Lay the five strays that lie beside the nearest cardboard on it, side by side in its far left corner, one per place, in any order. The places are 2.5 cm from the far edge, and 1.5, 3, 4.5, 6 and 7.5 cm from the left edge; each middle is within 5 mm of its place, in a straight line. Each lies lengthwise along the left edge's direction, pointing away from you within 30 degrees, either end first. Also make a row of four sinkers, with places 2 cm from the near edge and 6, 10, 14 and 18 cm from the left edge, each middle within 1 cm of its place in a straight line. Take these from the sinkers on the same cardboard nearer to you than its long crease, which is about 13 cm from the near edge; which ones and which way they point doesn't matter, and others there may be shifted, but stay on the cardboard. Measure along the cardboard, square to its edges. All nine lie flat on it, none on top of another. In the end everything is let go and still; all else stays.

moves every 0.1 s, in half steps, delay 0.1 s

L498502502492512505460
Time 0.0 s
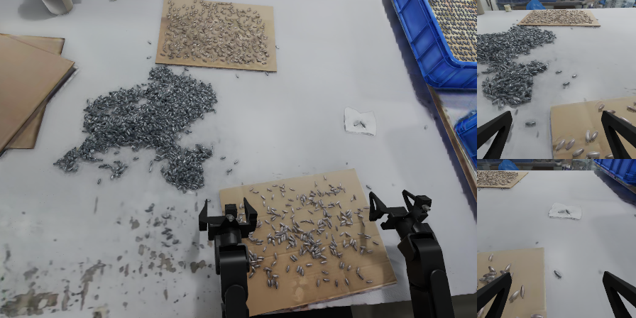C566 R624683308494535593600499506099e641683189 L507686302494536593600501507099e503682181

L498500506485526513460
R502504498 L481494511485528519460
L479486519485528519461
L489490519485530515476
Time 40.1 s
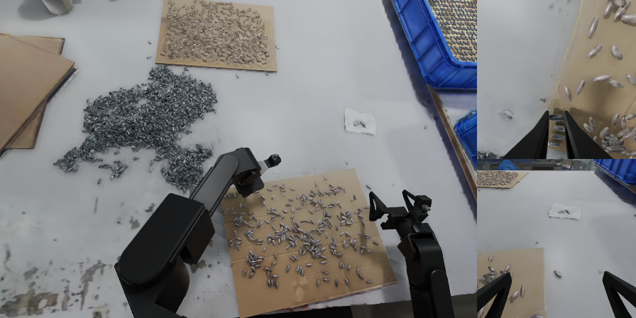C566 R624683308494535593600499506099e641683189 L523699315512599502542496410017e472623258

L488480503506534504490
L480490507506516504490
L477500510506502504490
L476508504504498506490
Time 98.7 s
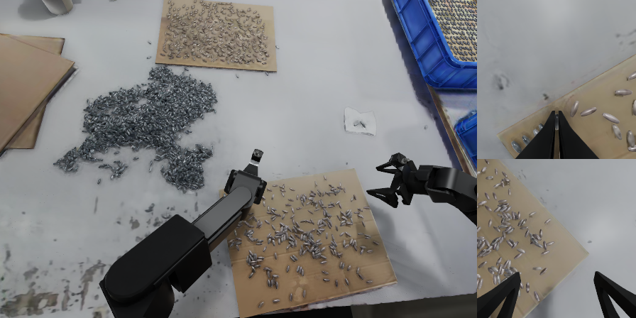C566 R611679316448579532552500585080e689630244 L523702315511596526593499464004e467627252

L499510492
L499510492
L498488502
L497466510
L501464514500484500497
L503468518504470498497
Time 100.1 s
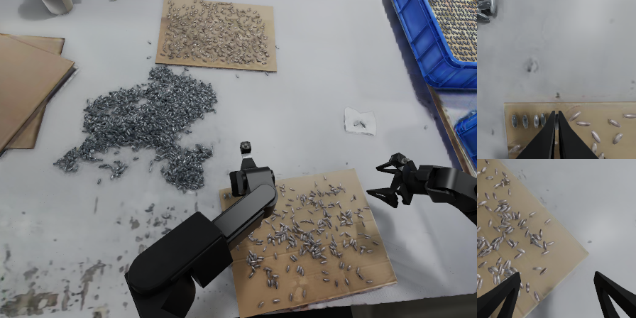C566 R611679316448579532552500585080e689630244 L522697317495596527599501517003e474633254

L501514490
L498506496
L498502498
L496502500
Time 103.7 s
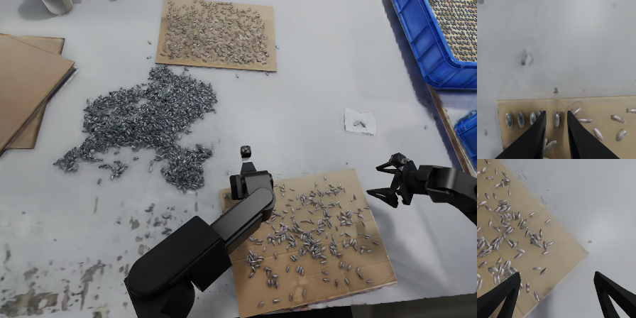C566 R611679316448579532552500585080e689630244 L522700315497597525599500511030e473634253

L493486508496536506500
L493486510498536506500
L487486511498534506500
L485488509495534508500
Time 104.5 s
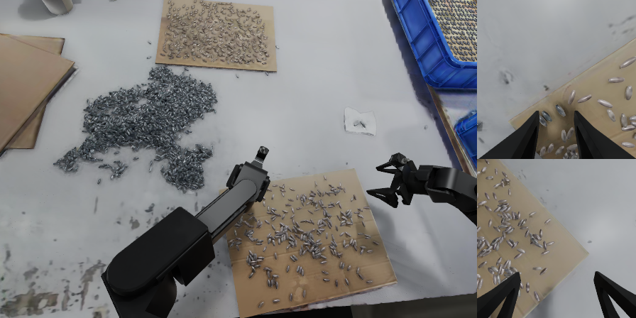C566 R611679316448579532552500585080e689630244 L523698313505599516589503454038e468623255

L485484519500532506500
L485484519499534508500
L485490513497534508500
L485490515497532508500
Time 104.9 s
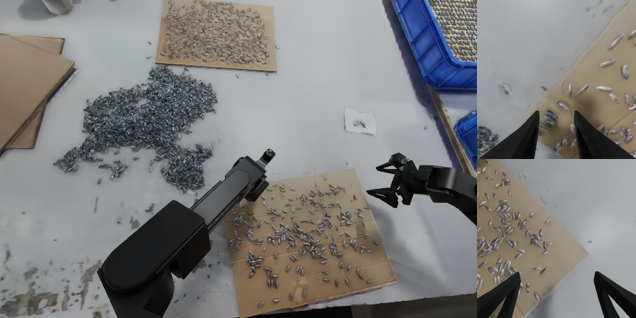C566 R611679316448579532552500585080e689630244 L522697313506599511573503432038e468620256

L489488515497534508500
L493488518498534506500
L497490518498534506500
L503490516498536506500
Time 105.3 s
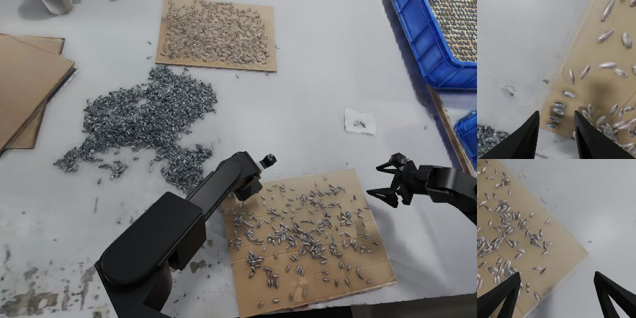C566 R611679316448579532552500585080e689630244 L518697313504600505553502415038e469615258

L509488517498538506500
L507488518498538506500
L505490518498536506500e531490522
L505500512502520504500e519502511
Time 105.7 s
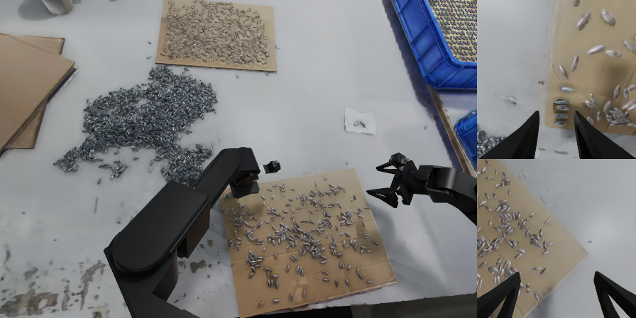C566 R611679316448579532552500585080e689630244 L517696313501600500527499404038e472612262

L514510507
L514510501
L514516495
L514514495
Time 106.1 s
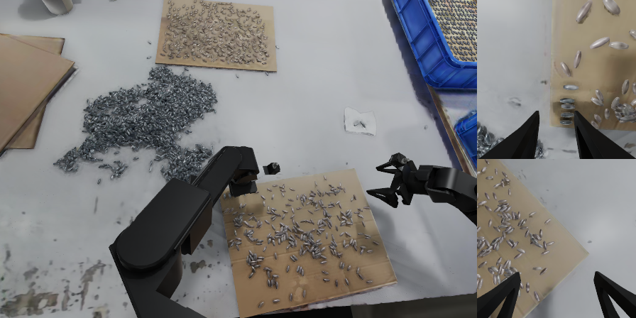C566 R611679316448579532552500585080e689630244 L517698314500600501523501403038e474613262

L514512495
L514512497
L514514495
L512510497
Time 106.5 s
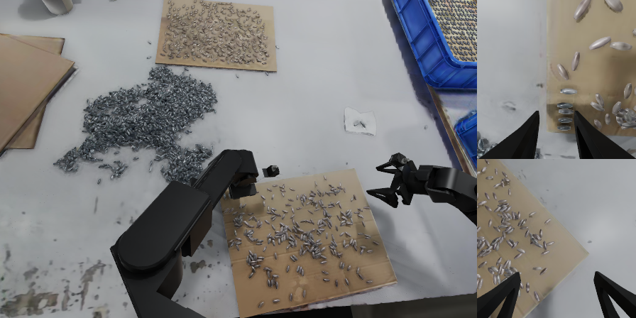C566 R611679316448579532552500585080e689630244 L517700313501600501523501403038e474614262

L514504499
L514500501
L514500501
L514500501
L514500501
L514500501
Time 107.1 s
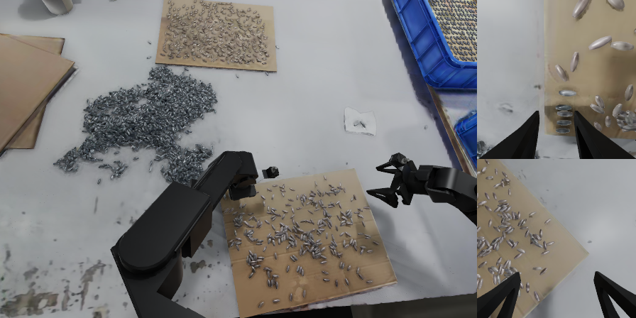C566 R611679316448579532552500585080e689630244 L517701313501600501523501403038e474615262

L510500501
L506500500
hold
hold
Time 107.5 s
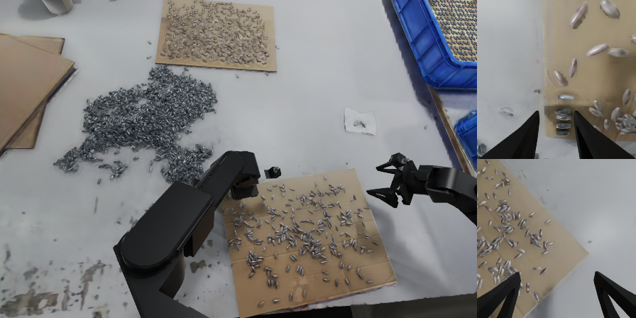C566 R611679316448579532552500585080e689630244 L518701313501600501522501402038e475615262

L500508496
L501516490498500500500
L503520486
L503518490
L500512494
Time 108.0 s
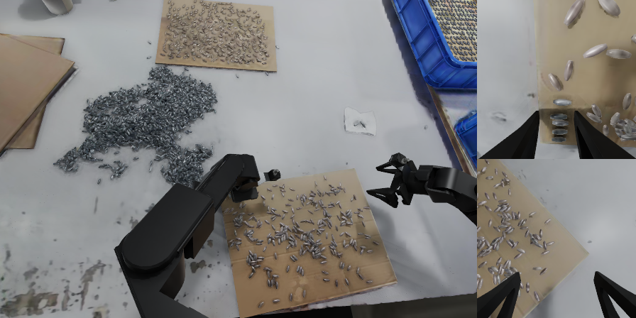C566 R611679316448579532552500585080e689630244 L518703311501600500522500402038e475616262

L500506496
L500506496498500500470
L498508496498500500470
L498506498500498500482
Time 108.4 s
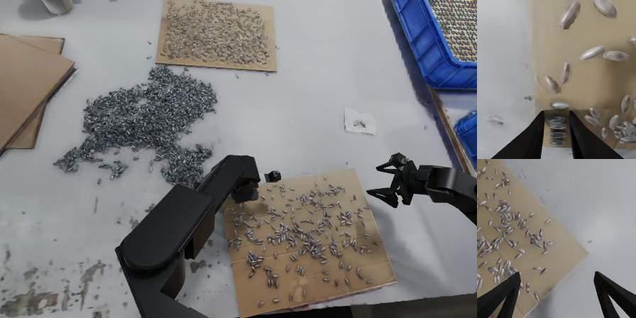C566 R611679316448579532552500585080e689630244 L519704311501600500521500402022e475617262

L496506500500498502493
L496506498500498502493
L496506498500498500493
L497486508
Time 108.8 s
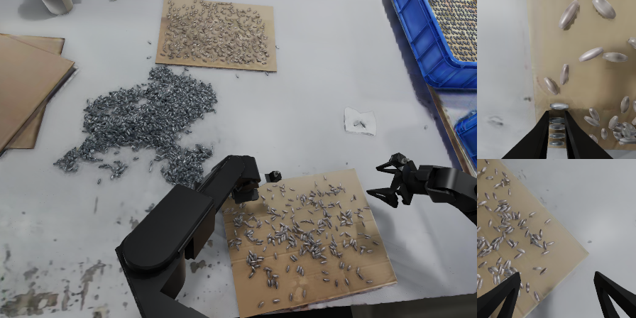C566 R611679316448579532552500585080e689630244 L519704311501600500521500402017e475617262

L495464516
L497464518
L497472520
L495482514
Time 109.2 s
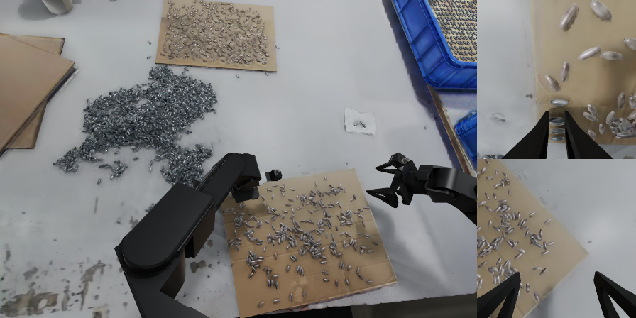C566 R611679316448579532552500585080e689630244 L519702311501600499522499402017e475616262

L495488510
L495488510
L495488510
L498492506
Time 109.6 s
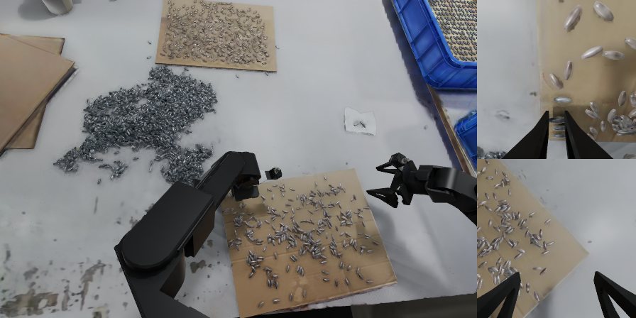C566 R611679316448579532552500585080e689630244 L519701312502600500522499402017e475615262

L498496502
hold
hold
L512488507500496500490
L525476512502494500490
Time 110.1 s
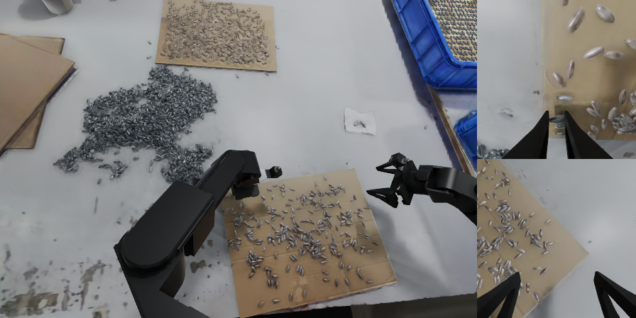C566 R611679316448579532552500585080e689630244 L519700312501600499523499403017e475615263

L519490509
L518506497
L511520487
L509516489
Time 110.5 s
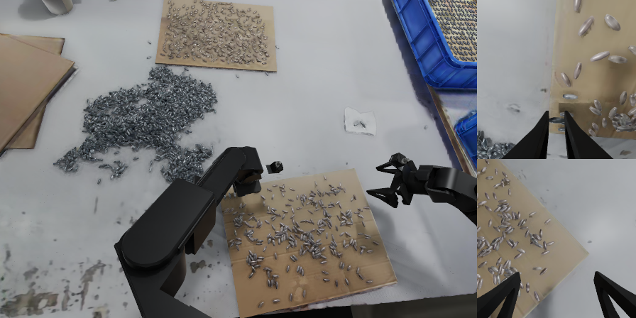C566 R611679316448579532552500585080e689630244 L519698315501600501526501404017e475614263

L507520484
L505526482
L505528480
L503524480
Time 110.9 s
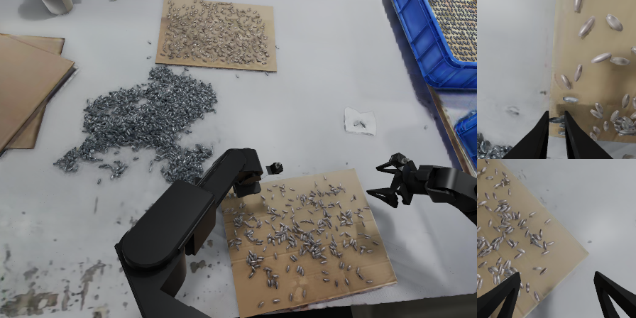C566 R611679316448579532552500585080e689630244 L519699314501600502526501403017e475615263

L503522482
L503520484
L503518484
L503516484
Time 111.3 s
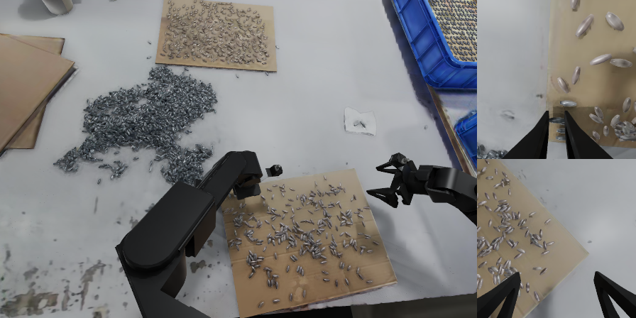C566 R611679316448579532552500585080e689630244 L520701314502600502526501403017e475616262

L503514486
L503514486
L503514486
L503514486
L505510488
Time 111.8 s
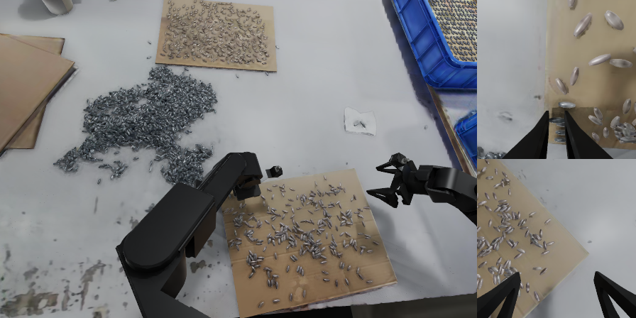C566 R611679316448579532552500585080e689630244 L520702313501600501526501403017e475616262

L502504494
L500504496
hold
hold
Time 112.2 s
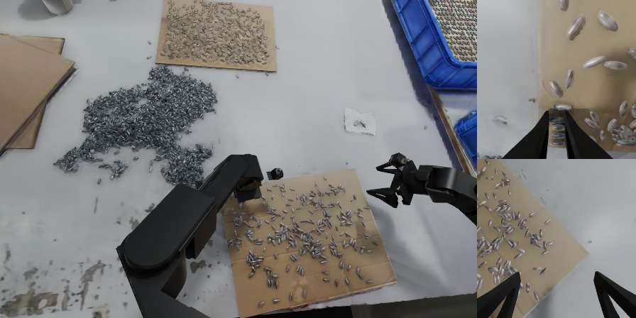C566 R611679316448579532552500585080e689630244 L520703312501600501525501403017e475617262

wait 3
L498498498498500502490
L498498494496500502490
L500498496496498500514
L502498498498498498514
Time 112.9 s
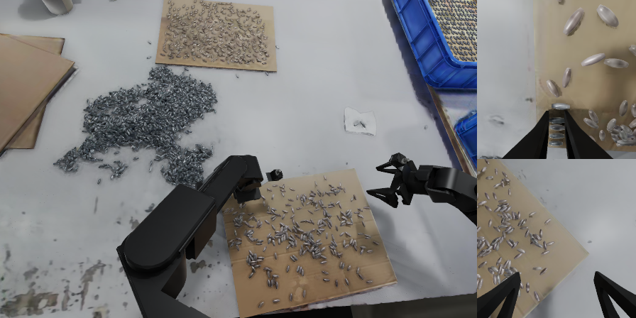C566 R611679316448579532552500585080e689630244 L520703311500600500525500403018e475617262

L500498502500500500511
hold
hold
hold
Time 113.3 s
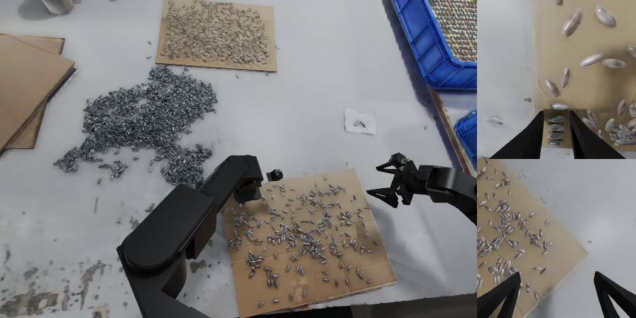C566 R611679316448579532552500585080e689630244 L520703311501600500525499403028e475617262

hold
L500490506
L499484508
L499476510
L499468518
L499452516502498498540
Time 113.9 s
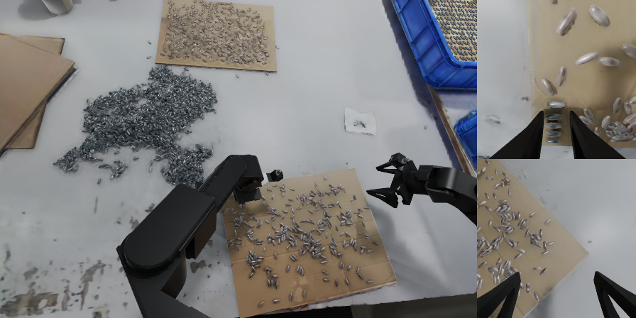C566 R611679316448579532552500585080e689630244 L520702310500600498525498403028e475616262

L498444506502498498540
L492448497504500498540
L490450497504500498538
L496466502504500498526
